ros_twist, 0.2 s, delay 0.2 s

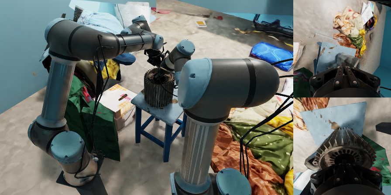R 533 69 153, 25 45 -86, -87 49 0, 1. L 646 66 128, -23 -50 -83, -14 -83 54, 2. Camera -310 -88 901, 66 17 -73, 25 -97 0

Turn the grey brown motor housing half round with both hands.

right_twist: {linear: {x: 0.030, y: 0.005, z: -0.002}, angular: {x: 0.01, y: -0.01, z: -0.19}}
right_gripper: {position: 0.000}
left_twist: {linear: {x: 0.001, y: -0.055, z: 0.000}, angular: {x: -0.10, y: 0.04, z: -0.59}}
left_gripper: {position: 0.002}
